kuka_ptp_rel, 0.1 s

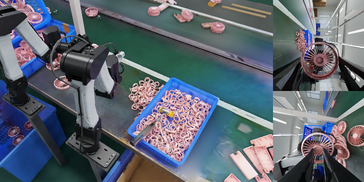R joints 15 100 23 79 -53 83, 308 11 169, 38 92 2, 15 -4 -99, 25. L joints -3 99 25 74 69 -90, 311 38 169, 31 -95 0, 2 0 100, 97. Camera -215 -559 775, 55 36 -75, 55 -84 0

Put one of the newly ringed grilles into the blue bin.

R: GRIP(13.9)
L: PTP_REL {A1 -0.09, A2 0.31, A3 -0.05, A4 0.79, A5 -0.03, A6 -0.18}
L: GRIP(95.8)
